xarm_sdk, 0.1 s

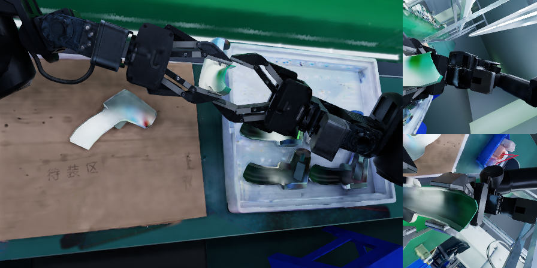R 336 -35 200, 44 86 -25, 78 -23 58, 63. L 328 -5 233, -28 -96 6, -86 22 -45, 42. Camera 154 201 697, 18 -35 -92, -7 -94 34
right.set_servo_cartesian([336.2, -35.1, 200.2, 112.9, -50.6, 135.0])
right.set_gripper_position(506)
left.set_servo_cartesian([327.9, -4.7, 232.9, -82.1, -62.9, 156.8])
left.set_gripper_position(335)

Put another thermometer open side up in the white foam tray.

right.set_servo_cartesian([339.0, -30.0, 197.1, 113.2, -50.4, 134.8])
right.set_gripper_position(499)
left.set_servo_cartesian([327.7, -4.7, 232.6, -82.1, -62.8, 156.7])
left.set_gripper_position(0)
